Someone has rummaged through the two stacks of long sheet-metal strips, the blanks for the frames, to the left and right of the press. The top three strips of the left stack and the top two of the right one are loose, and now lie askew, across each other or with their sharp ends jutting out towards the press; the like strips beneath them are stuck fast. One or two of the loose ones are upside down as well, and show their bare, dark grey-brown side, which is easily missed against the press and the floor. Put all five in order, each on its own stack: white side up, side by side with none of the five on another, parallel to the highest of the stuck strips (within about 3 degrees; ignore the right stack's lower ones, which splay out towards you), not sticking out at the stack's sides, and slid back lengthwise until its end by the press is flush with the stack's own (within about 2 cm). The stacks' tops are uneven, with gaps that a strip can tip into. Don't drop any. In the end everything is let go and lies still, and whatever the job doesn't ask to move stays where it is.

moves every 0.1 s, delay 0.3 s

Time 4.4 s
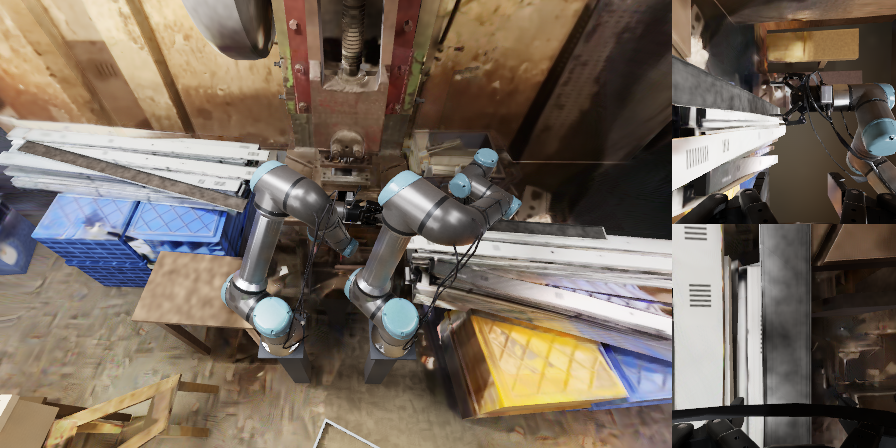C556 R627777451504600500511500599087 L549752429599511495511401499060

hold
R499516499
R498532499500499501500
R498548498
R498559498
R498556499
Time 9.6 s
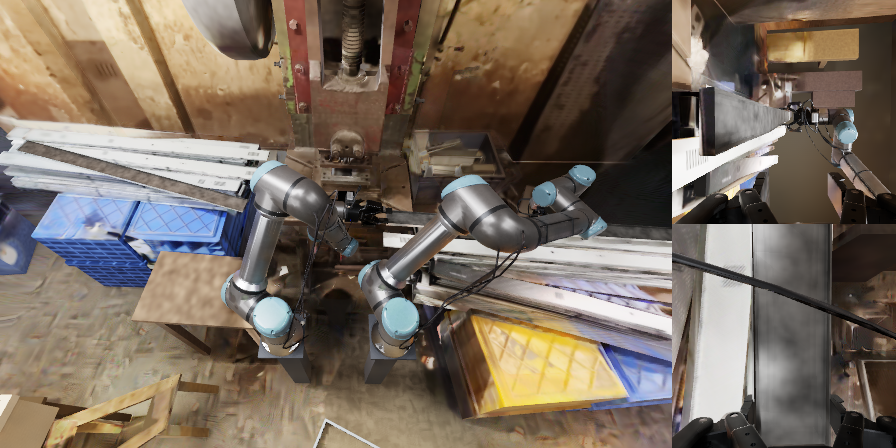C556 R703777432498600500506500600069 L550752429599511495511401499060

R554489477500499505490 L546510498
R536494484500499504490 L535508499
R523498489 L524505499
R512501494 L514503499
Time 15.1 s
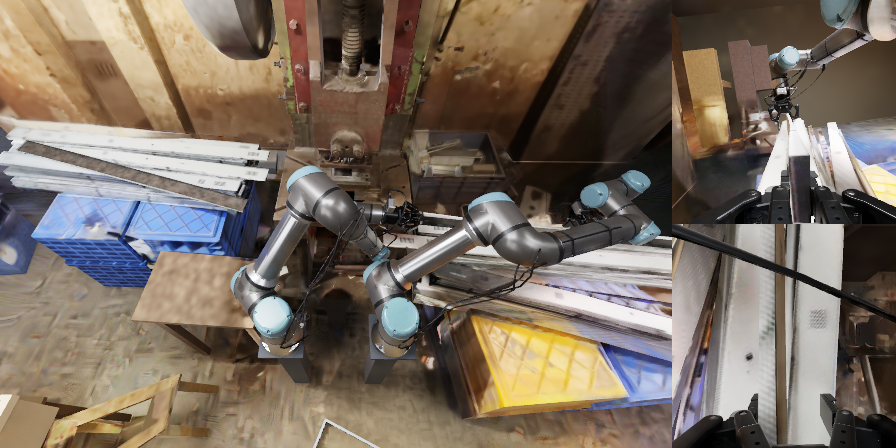C556 R726774423490599501505500600060 L585757429599511495492528404018

R499506495500500501510 L499499500574509496490
R499508495 L499500501574508496490
R499509496 L499500501575508496490
R499508497 L499500501557506497490
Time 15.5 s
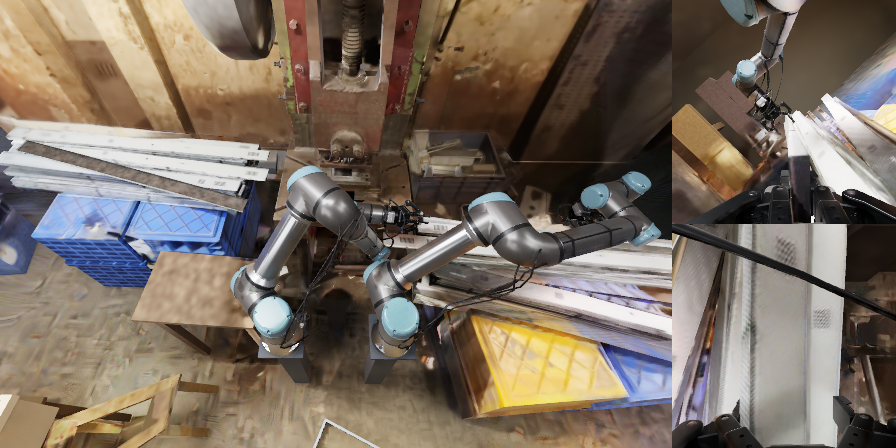C556 R726775422489599501505500600080 L585757429599511495488579440018

R500506498 L499500501539504498490
R500504498 L499499501522502499490
R500502499 L499499501511501499490
R500502499 L499499501505500500490
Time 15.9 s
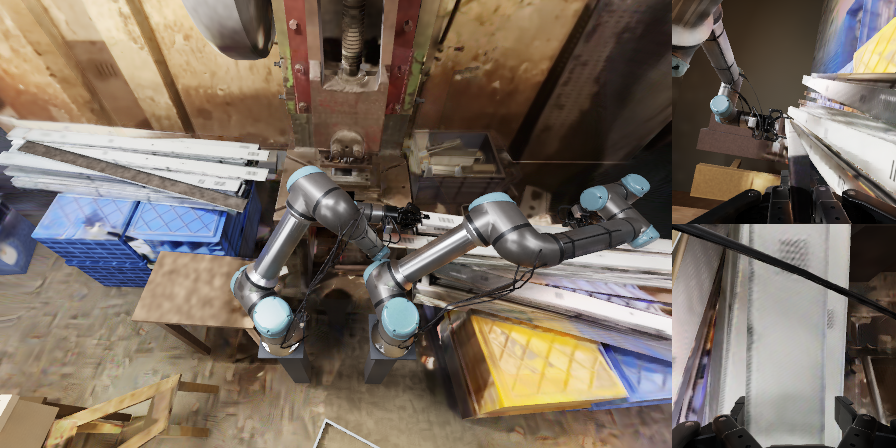C556 R726776422489599501505500600082 L585757429599511494489599491018

hold
hold
hold
hold
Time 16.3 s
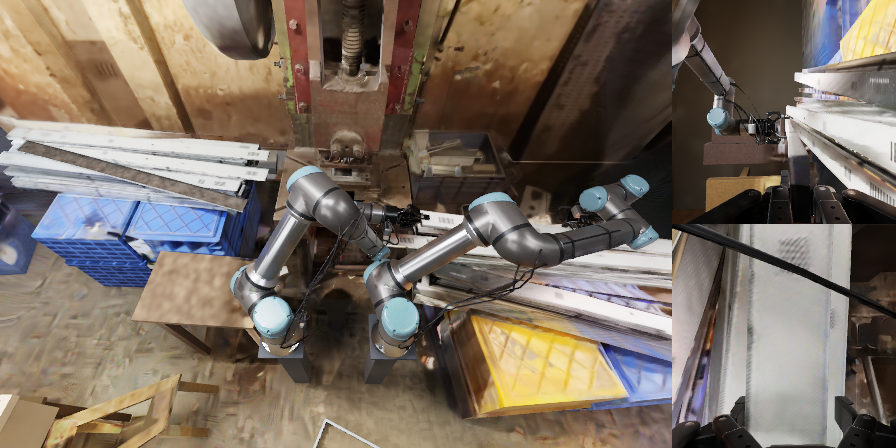C556 R726777421489599501505500600082 L585757429599511494489599500018

hold
hold
hold
hold
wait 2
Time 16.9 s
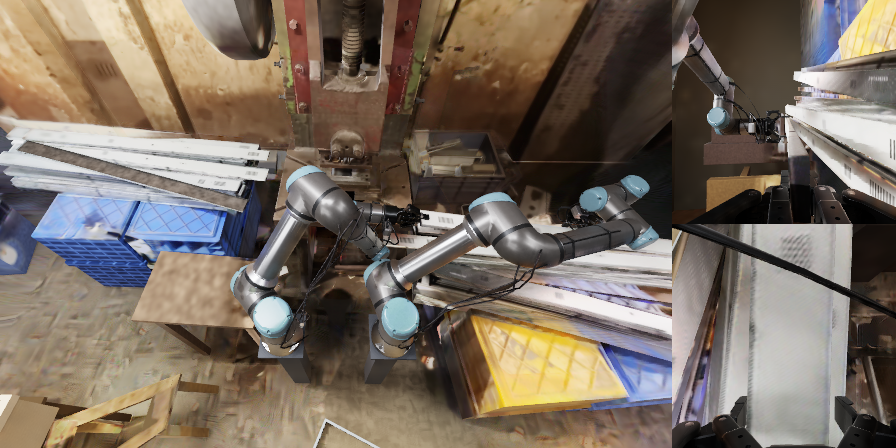C556 R726777421489599501505500600082 L585757429599511495489599501018

R501495499
R502490499
R502490499
R502492499
R501495499500501500460
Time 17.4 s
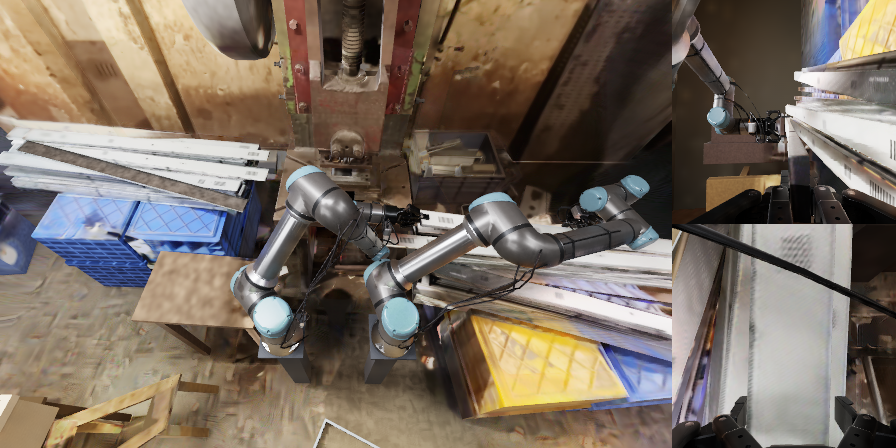C556 R726776421489599501505500600082 L585757429599511495489599500018

R501498499500501500460
R501500500500501500460
R501500500
R500500500500500500460
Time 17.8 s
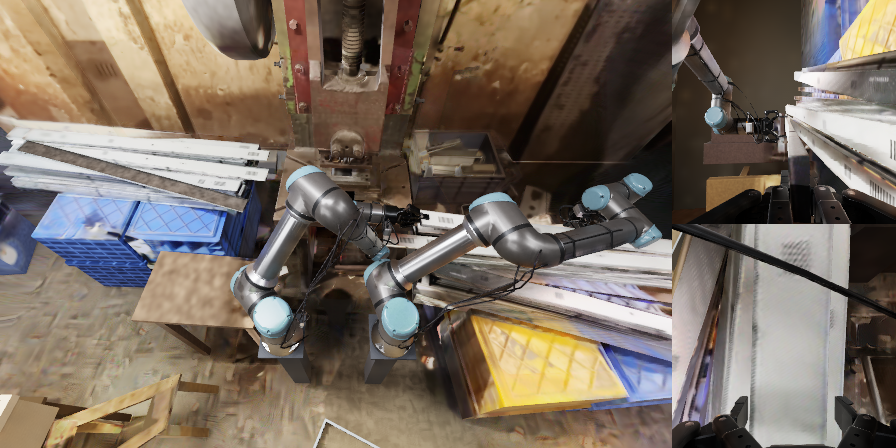C556 R726774421489599501505500600081 L585757429599511495489599500018

R500500500500500500460
R500500500500500499460
hold
hold
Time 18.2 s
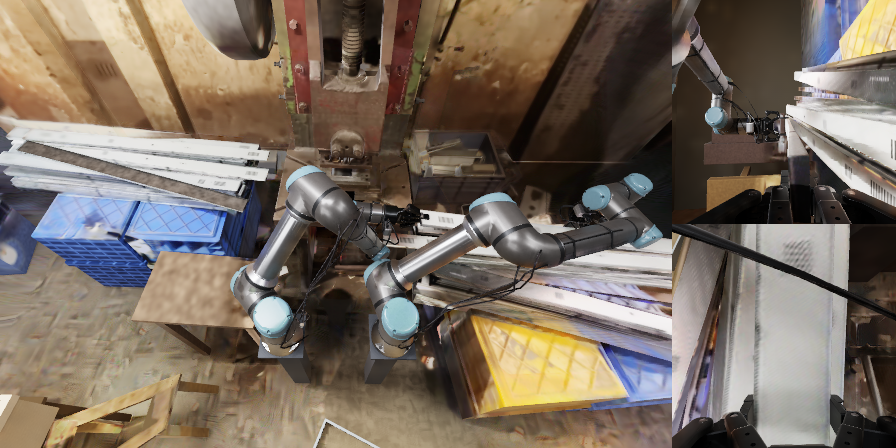C556 R726774421489599501506500600069 L585757429599511495489599500018

hold
hold
L500500499500500500540
L500500499500500500540
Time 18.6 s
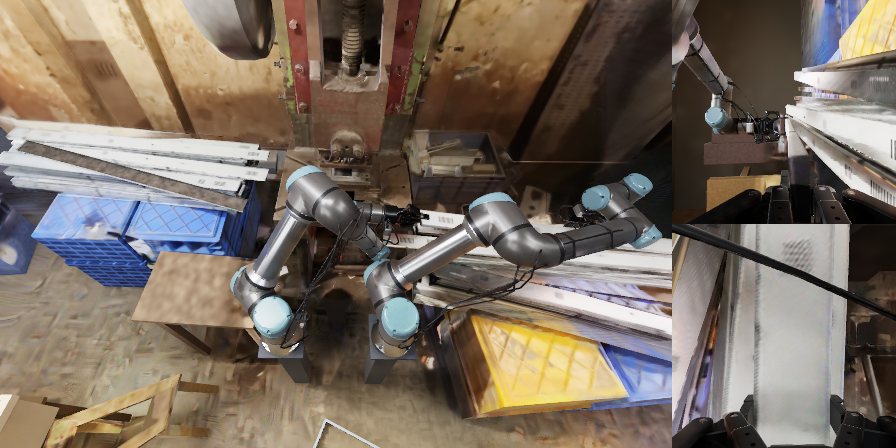C556 R726774421489599501506500600069 L585757429599511495489599501018

L500500499500500500540
L500500500500500500540
L492500500492499500536
L484499501484499501521
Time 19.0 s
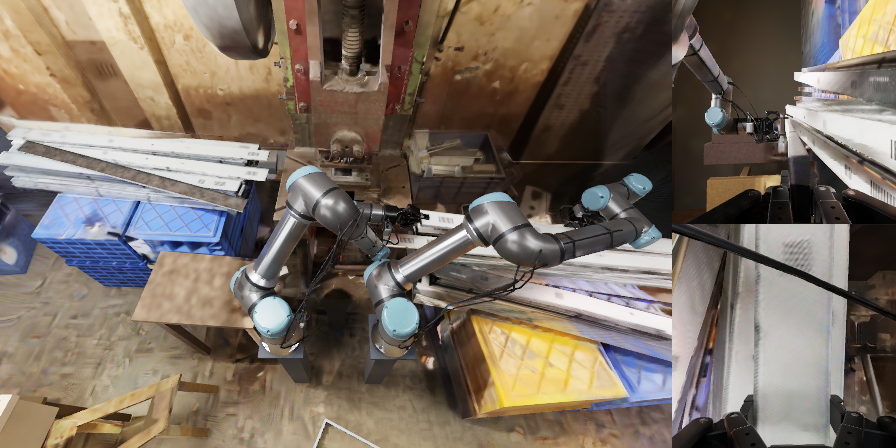C556 R726775421490599501506500600069 L585757429599511495489599501025

R500498500 L473497502464496502507
R500497500 L463496503448494503500
R505501506500501498490 L457491503430492503500
R511505511500502496490 L452488503418491504500
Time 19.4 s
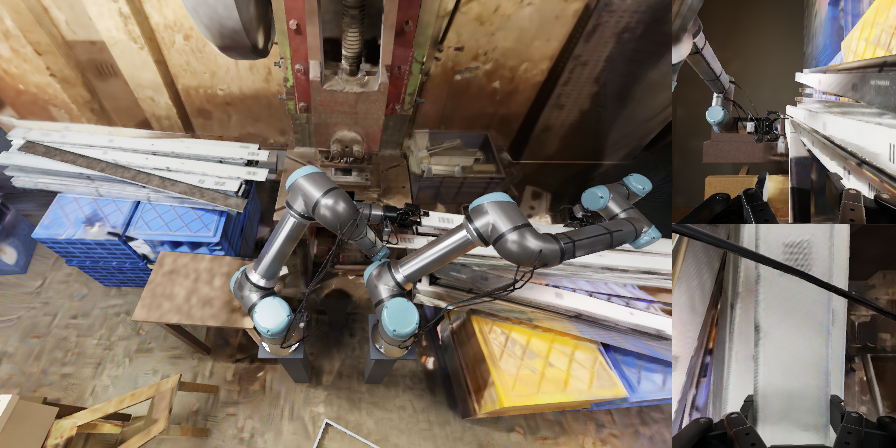C556 R726775421490599501506500600069 L583757429599511494488599492060

R517510516500503494490 L438490521415483504494
R520516519499504493490 L424493538415476505494
R521525520499504492490 L411497554417469505488
R521532520499504492490 L402500565419465504488
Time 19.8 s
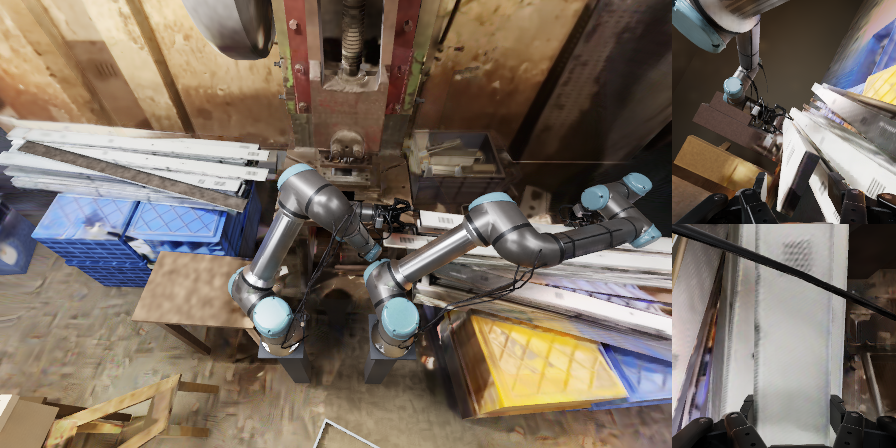C556 R727775422492600501507500600069 L572755430599511495488578438060

R519538519499504492490 L396502567421461502485
R518542517500504493490 L391503565422459499487
R513540513500503495490 L386504559424457496484
R509536509500502497490 L382504552425455493486
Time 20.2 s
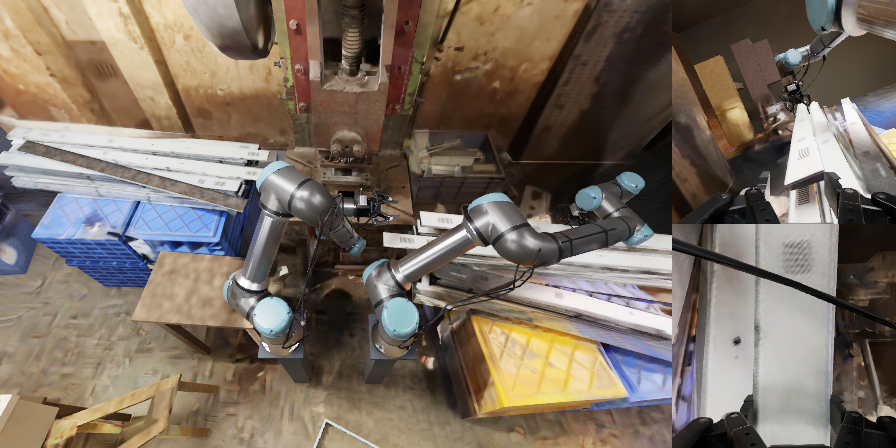C556 R732779426497600500510500600069 L554754441598517508503528404052

R505531506 L379504544427453490483
R503527503 L376504536428451487486
R501519502 L374505529431449484483
R500513501 L373505523433447481485
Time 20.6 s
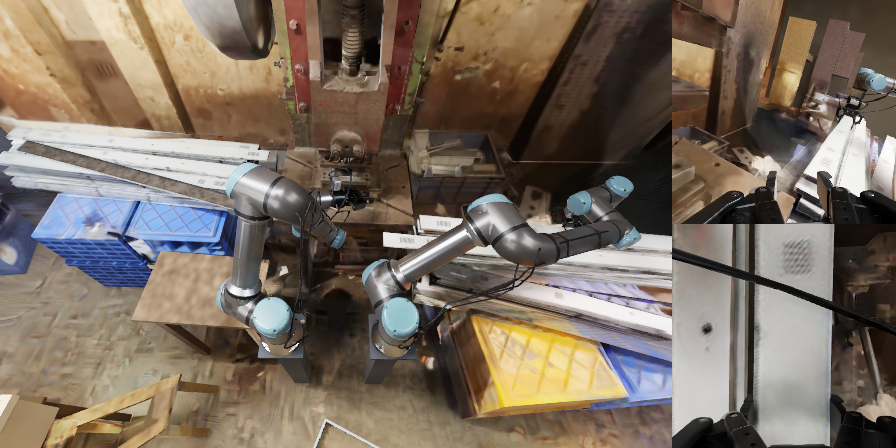C556 R736789430502600500512500599069 L524755458591529530541459418036

R500509501500500500514 L372506520435445478483
R500506501500500500514 L372506518437443476485
R500501501500500500514 L374508525440441474484
R500497500500500500514 L376510531442439473486
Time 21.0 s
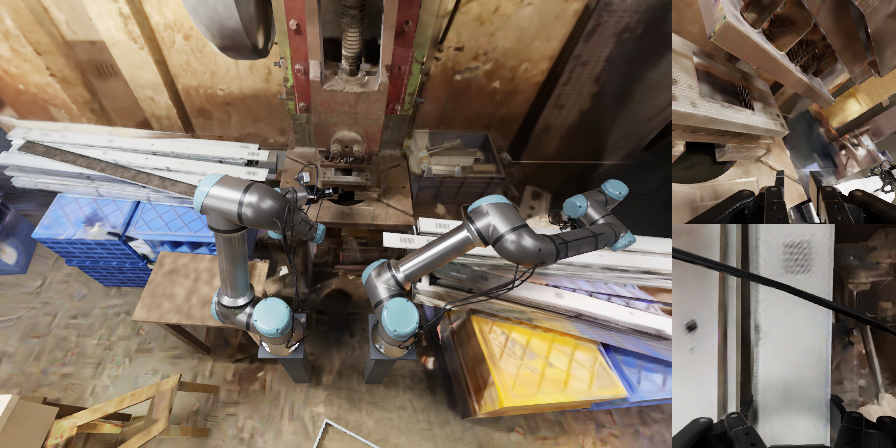C556 R736793430503600500512500599069 L494756465578541547556420476022

R499479500500500500511 L383514545446437471488
R499462500 L389517558448435470490
R486450493 L401521573452434469493
R473443486 L411525584455432468494
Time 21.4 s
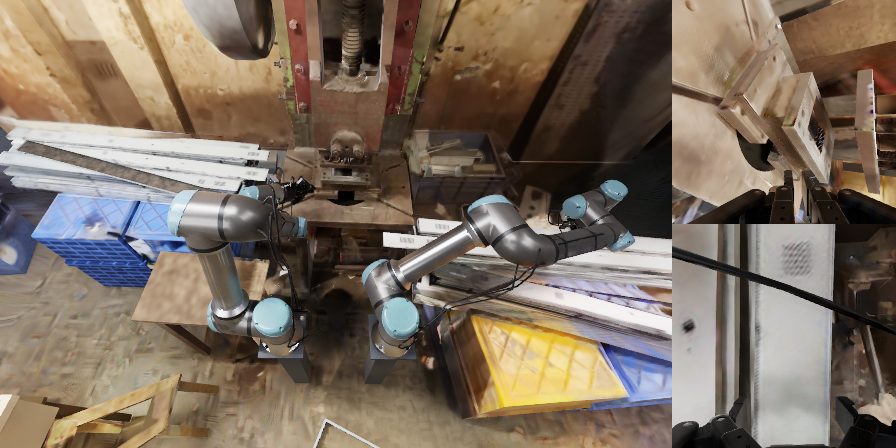C556 R736793430503600500512500599083 L465759472562553558532416543008

R452451476 L424529595458430467500
R436461467 L434532602461429467500
R425469460 L442533607464427467500
R417475457 L446534610467426467500
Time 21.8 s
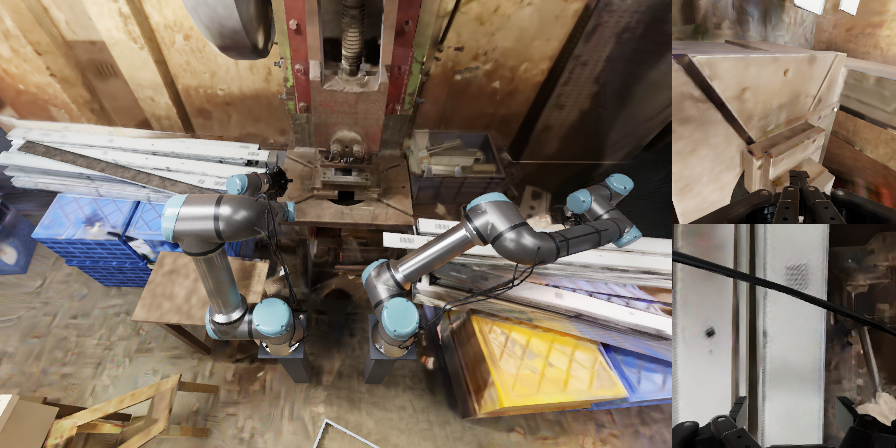C556 R732782429503600500512500599083 L442764490543565563478440577001

R413478455500501500505 L449535611471424468500
R412480455500501500505 L451535612473423468500
R432485465500501500505 L452535612481441477500
R454490476500501500505 L453534612488459484500
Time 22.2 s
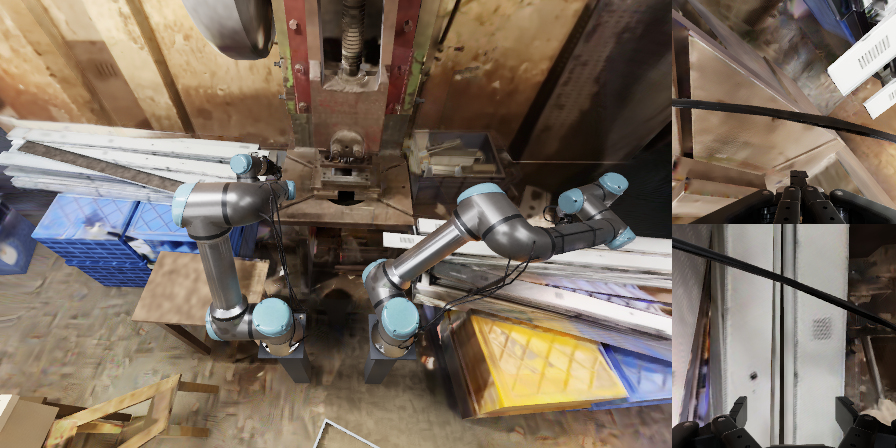C556 R714774419503600500512500599083 L428772516523575562423476558001

R474495486 L464526584493477492500
R487497493 L474519557497488496500
R494498496 L484512531498494498500
R497499498 L492507515499497499500
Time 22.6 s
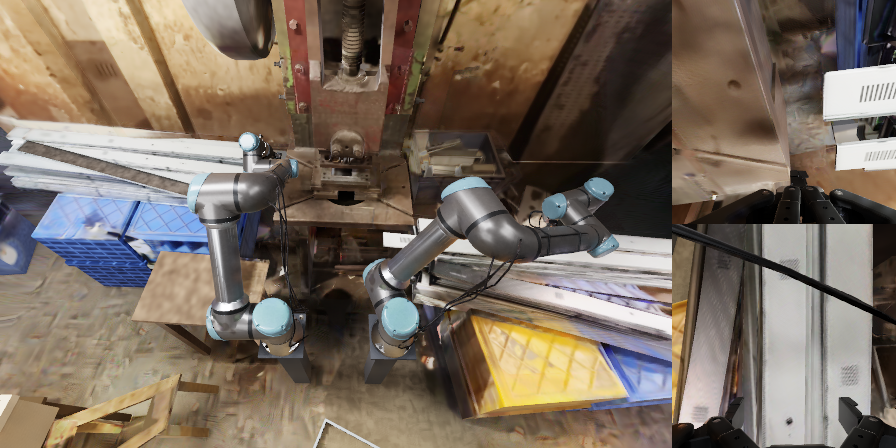C556 R699771412503600500513500599087 L418779540510581558402497521001

L495504507
L497503503
L498502501
hold
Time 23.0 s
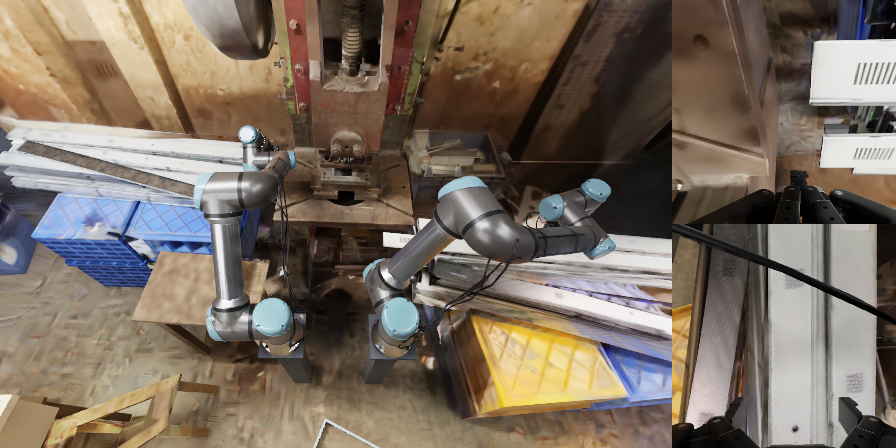C556 R697771411503600500513500599087 L413782551508582557401500514001

hold
hold
hold
hold
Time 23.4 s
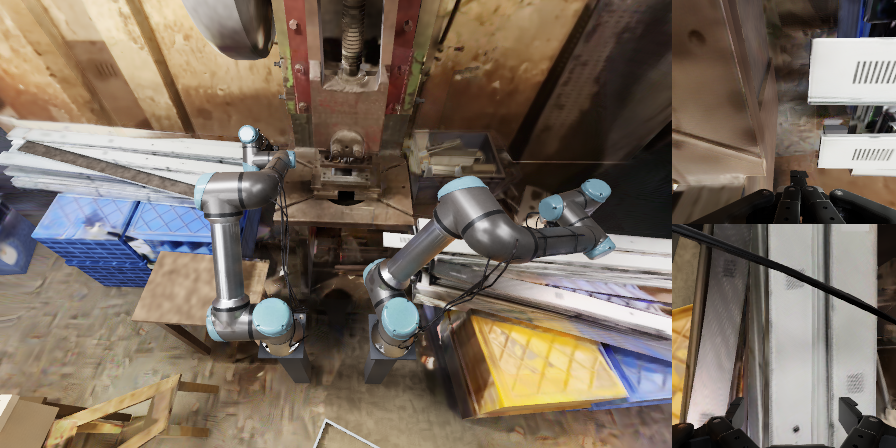C556 R697771410503600500513500599087 L413783551508582557401500513001

hold
L501498499
L501497500
L500497500
L500497501
hold
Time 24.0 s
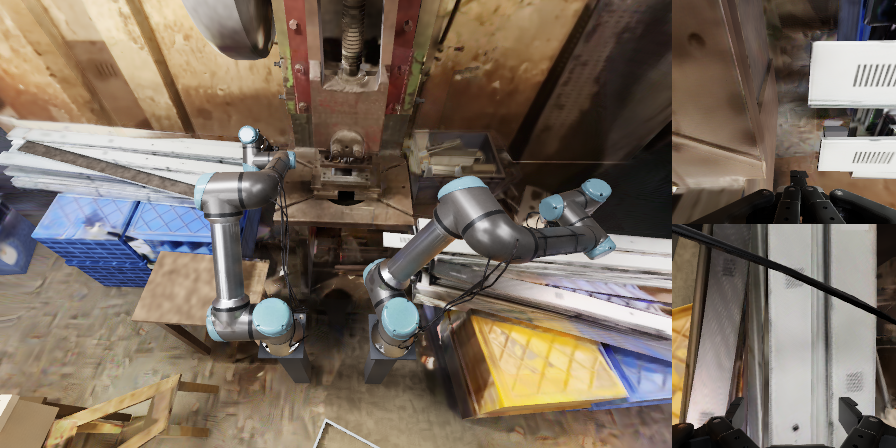C556 R697771411503600500513500599087 L413783551508582556401500513001

hold
hold
hold
hold
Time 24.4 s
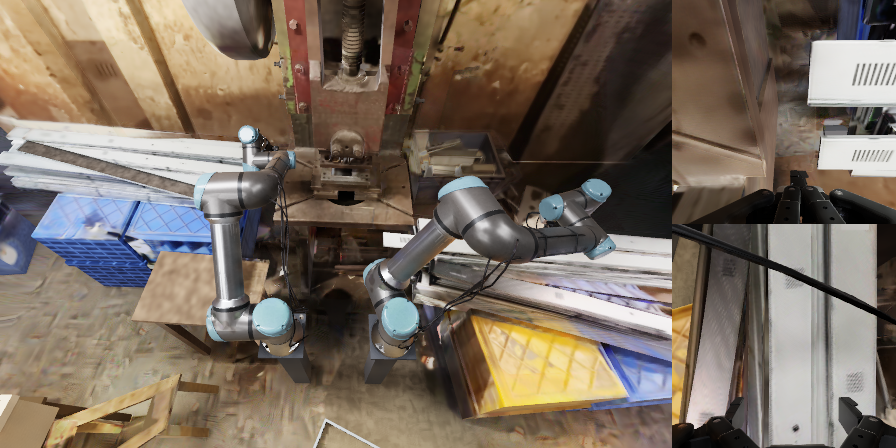C556 R697771411503600500513500599087 L413783551508582557401500513001

hold
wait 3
R500499500500500500486 L502513509
R500499500500500500486 L504525519
R500499500500500500486 L506537528
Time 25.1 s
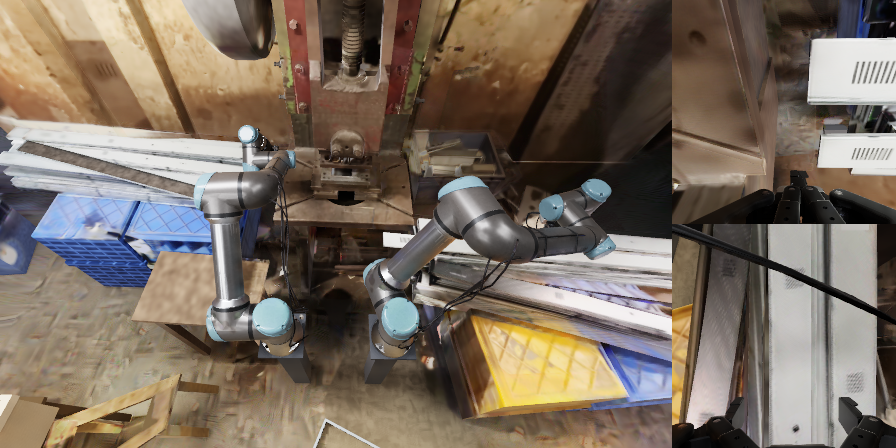C556 R697771411503600500513500599087 L413782551508582557401500513001

L508544534
L508548537
L508549538
R501518501 L504545530
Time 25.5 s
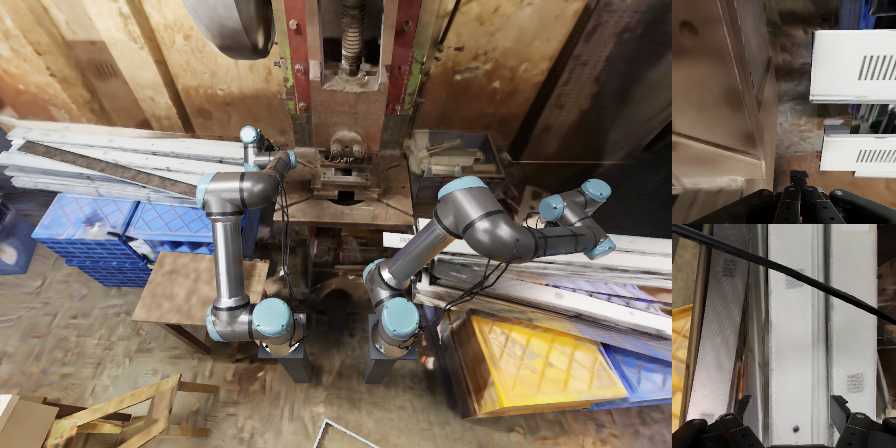C556 R697771411502600500513500599074 L413787555508582557401500514001

R502536502 L500540521
R501553503 L493530513
R500565502 L488520508
R500561502 L480512505
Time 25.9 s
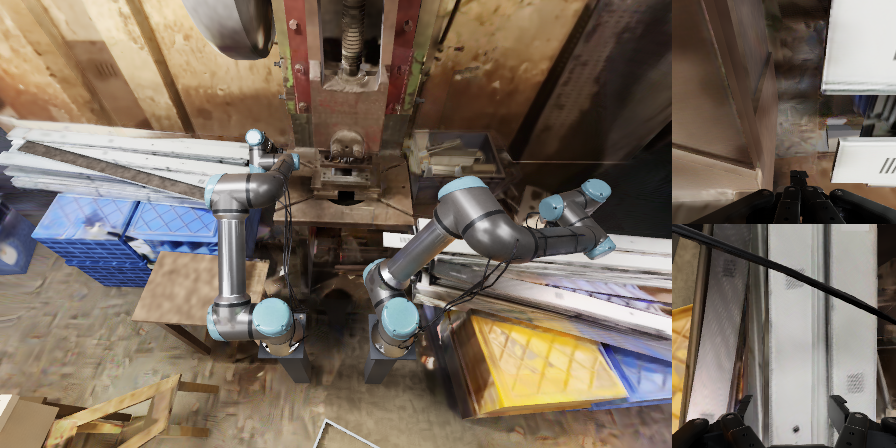C556 R697772411503600500513500599073 L415799564508582557401500514001

R499554501 L475507504
R499541500 L470505504
R499531500 L466504504
R499521500 L458503505
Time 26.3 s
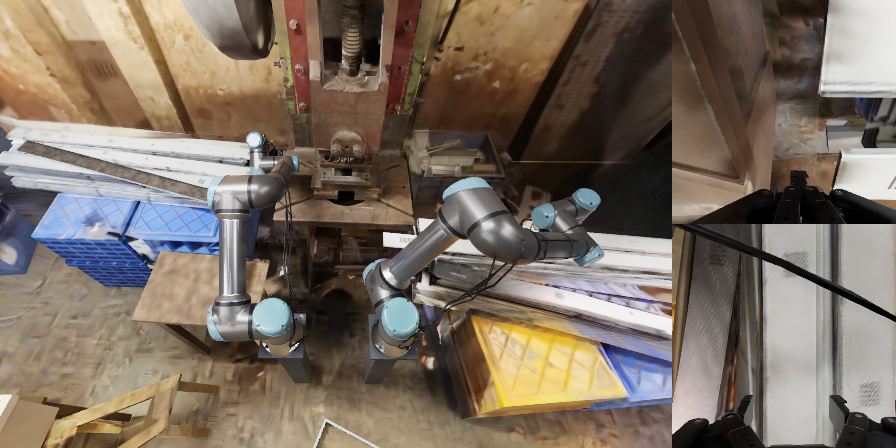C556 R697784411503600500513500599073 L413803566508582557401500514001

R499514500 L452502506
R499509500500500500493 L446502506
R499506499500500500493 L442502507
R499504499500500500493 L449501506
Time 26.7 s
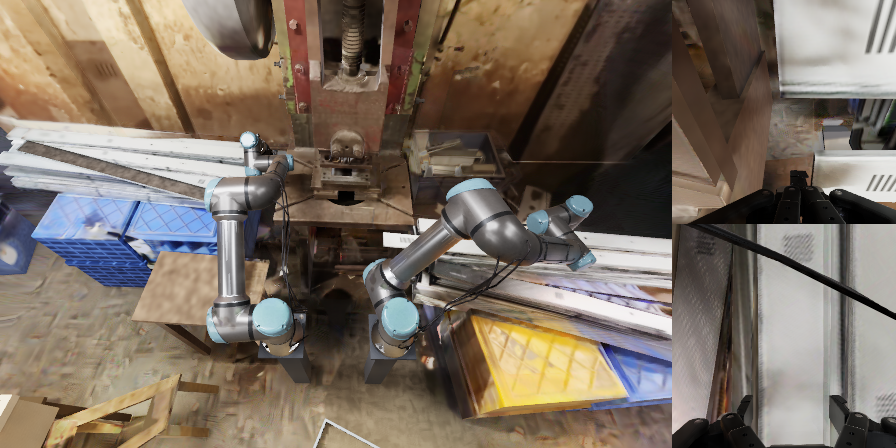C556 R697792411503600500513500599073 L404803567508582557401500514001

R499502499 L457500505
R500501500500500501460 L471500503
R500499500500500501460 L482501501
R500499500500500500460 L490501500
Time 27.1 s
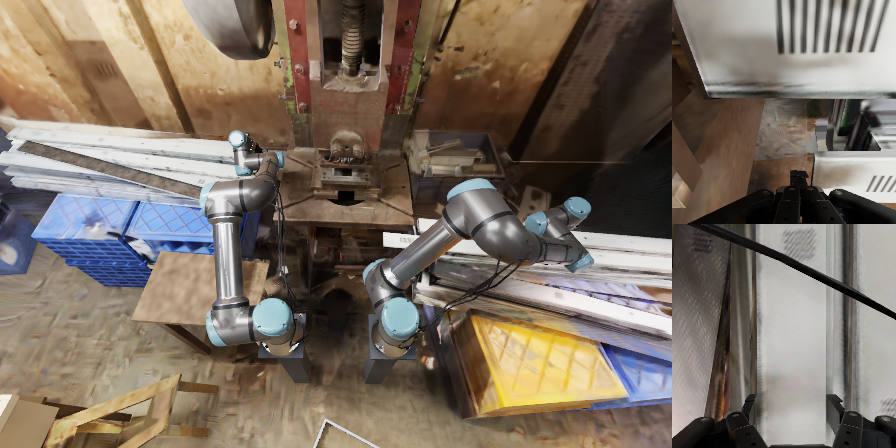C556 R697794411503600500513500599067 L392803569508582557401500514001

L495502500
R500500500500500500460 L500500500
R500500500500500500460 L500500500
R500500500500500500460
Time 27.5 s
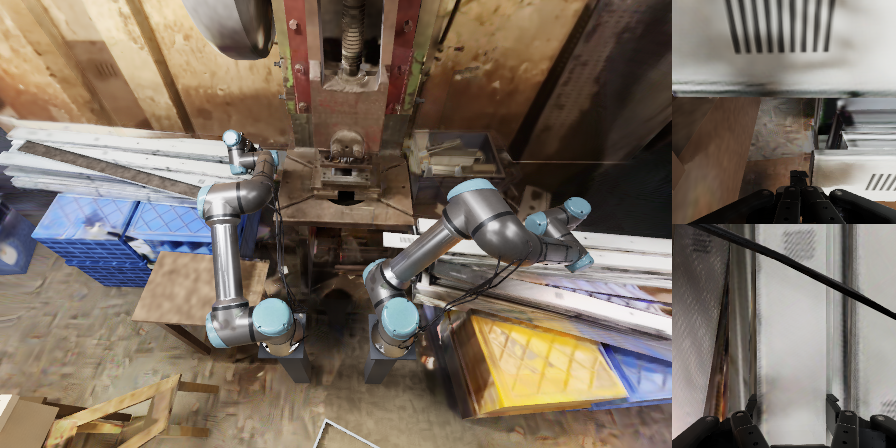C556 R697794412503600500513499599062 L387803569508582557401500514001

hold
R501490500 L508488499
R502481500 L516475497
R511477499 L528471484499500500500
R520474498 L538469472498500500500
R532477497 L545479456496500501500
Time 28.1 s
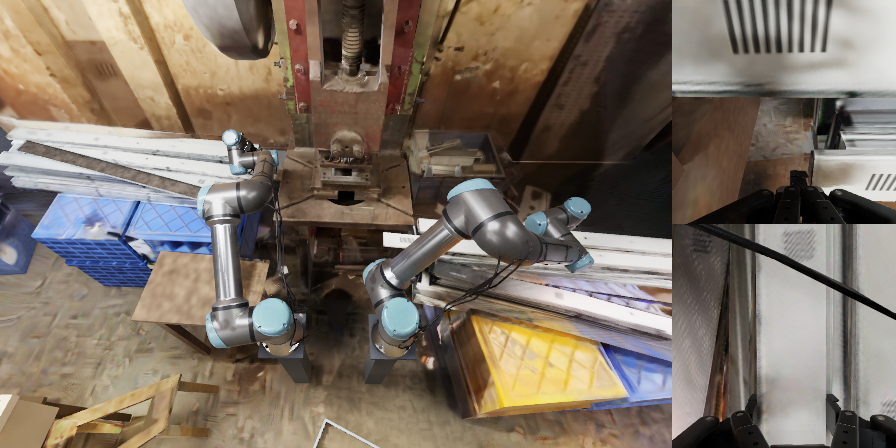C556 R697794412502600500513500599062 L387802569508582556401500514001

R539483496 L549488445494500501500
R544491495 L551495437493500501500
R547495495 L552500433493500501500
R548497495 L552503430493500501500
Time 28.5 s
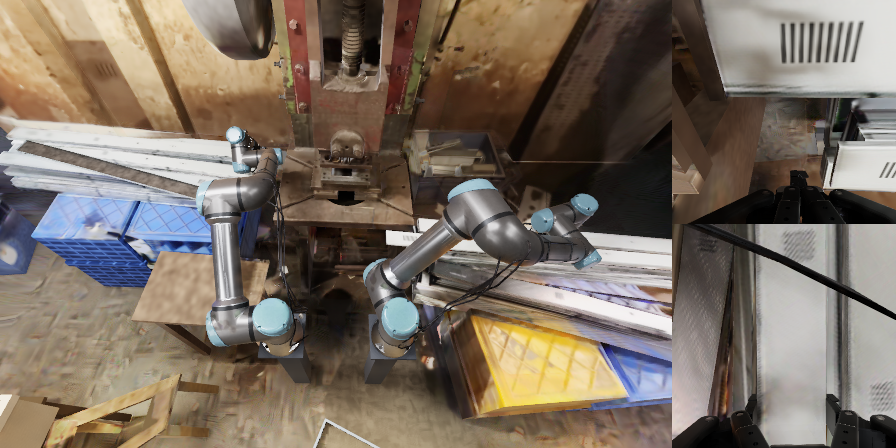C556 R702789411502600500513500599062 L396796562508584554401500513001

R548498495 L552504429493500501500
R547498495 L544517440494500501500
R545498495 L536530450495500501500
R543498495 L522534467497500501500
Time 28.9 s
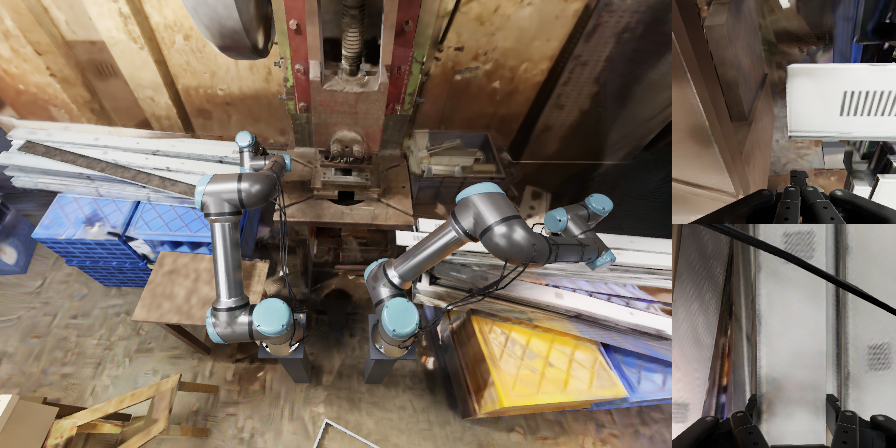C556 R711788410502600500513500599062 L407796548507587549401501513001

R542498495 L511534480
R537500496 L499524490
R533502496 L490518496
R525505497 L482512500
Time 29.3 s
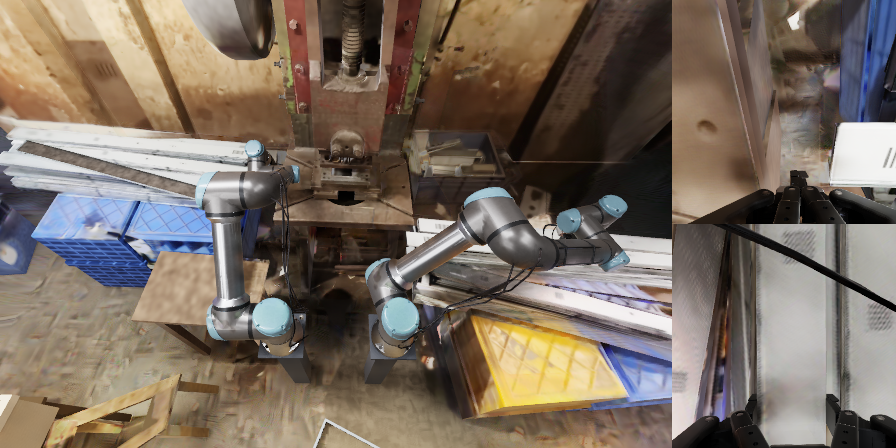C556 R722788409502600500513500599062 L416802536506589545401500513001

R519507498 L476507502
R512508499 L471503504
R507508499 L467502504
R504505499 L460501505
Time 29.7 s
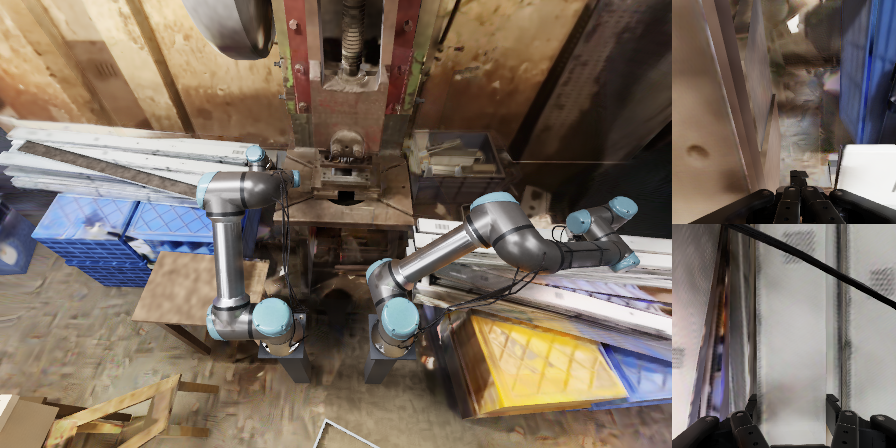C556 R730790408502600500513500599062 L414807534506589545401500513001

R503502500 L455501506
R503500500 L450501506
R502499500 L447501506
R502498500 L446501506
